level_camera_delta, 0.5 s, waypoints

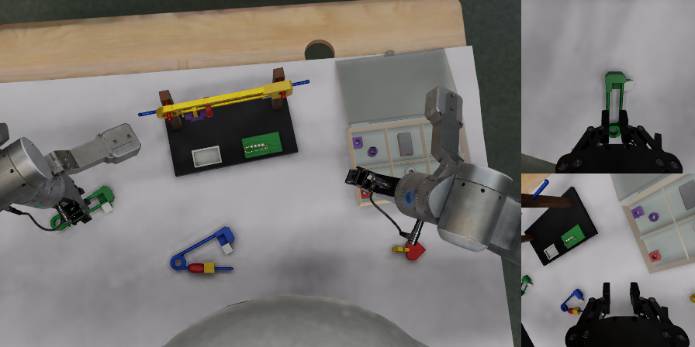R 144 1030 183, -34 90 27, 86 41 -29, 24. L -274 1111 173, 10 99 5, 52 -1 -85, 12. Camera 1190, 0 98 19, 100 0 0

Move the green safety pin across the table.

R500500500500500500499 L494522504501501499499
